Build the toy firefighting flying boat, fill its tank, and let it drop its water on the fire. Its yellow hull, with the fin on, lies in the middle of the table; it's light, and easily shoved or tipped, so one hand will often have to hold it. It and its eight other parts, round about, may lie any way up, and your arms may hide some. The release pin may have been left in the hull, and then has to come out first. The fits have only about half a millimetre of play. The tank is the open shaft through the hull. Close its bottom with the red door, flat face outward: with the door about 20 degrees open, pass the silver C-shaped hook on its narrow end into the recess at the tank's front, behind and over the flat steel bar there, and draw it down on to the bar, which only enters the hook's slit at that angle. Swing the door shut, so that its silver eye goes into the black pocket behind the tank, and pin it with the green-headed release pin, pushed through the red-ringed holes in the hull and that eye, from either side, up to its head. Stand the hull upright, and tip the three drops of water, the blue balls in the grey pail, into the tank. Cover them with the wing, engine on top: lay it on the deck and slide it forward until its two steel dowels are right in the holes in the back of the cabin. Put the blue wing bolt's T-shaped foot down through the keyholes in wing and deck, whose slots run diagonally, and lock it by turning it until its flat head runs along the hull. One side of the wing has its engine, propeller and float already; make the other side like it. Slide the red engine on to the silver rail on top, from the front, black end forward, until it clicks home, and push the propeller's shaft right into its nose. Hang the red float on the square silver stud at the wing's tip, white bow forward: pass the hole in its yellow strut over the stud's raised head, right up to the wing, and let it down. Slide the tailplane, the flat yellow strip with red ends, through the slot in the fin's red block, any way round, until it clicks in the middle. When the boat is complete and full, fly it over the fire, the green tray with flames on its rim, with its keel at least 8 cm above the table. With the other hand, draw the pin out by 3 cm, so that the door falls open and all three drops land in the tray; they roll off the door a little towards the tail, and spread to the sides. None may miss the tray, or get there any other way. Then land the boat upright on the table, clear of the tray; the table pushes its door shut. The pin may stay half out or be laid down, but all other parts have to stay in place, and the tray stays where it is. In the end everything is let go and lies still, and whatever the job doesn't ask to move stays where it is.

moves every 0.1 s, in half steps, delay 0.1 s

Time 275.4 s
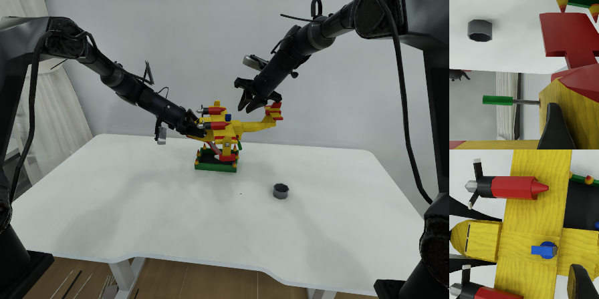C530 R515561417453580537588540525021 L486581412579560510489498599044

R522450497501506494500 L530514421497522496490
R520458497501506494500 L523512432497518496490
R529466494501508494500 L527514426497520496490
R537474491501508492500 L530518419496520497490
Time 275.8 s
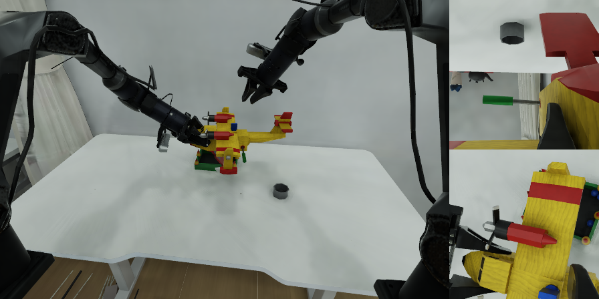C530 R518555416456581538590538523021 L490583402580560503498498600044

R533484492501508494500 L525514432496518497490
R541496487499508492500 L527518426496520497490
R550506483499510490500 L528522420496522497490
R545508486501508490500 L523518430496518497490
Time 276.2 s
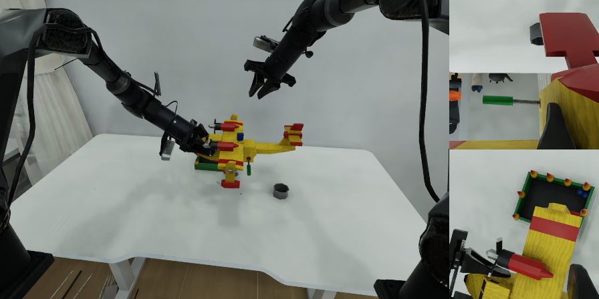C530 R523552414460583539591535520021 L494585392580560496507497600044

R549508486503508490500 L526522424496520497490
R550508483503510490500 L530526417496520497490
R543506488503508492500 L523524428496518497490
R541512489503508494500 L524532424494518499490
